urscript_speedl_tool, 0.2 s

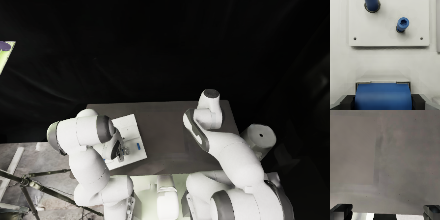R 213 897 522, 1 100 1, 100 -1 8, 78. L -301 1165 470, -1 100 -1, -34 1 94, 58. Camera 1208, 1 82 57, 100 -1 0

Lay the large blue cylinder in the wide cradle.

speedl(in_tool([0.000, 0.000, 0.000, 0.00, 0.00, 0.00]), a=5) # right
rq_move(0) # right
speedl(in_tool([0.000, 0.000, 0.000, 0.00, 0.00, 0.00]), a=5) # left
rq_move(85) # left
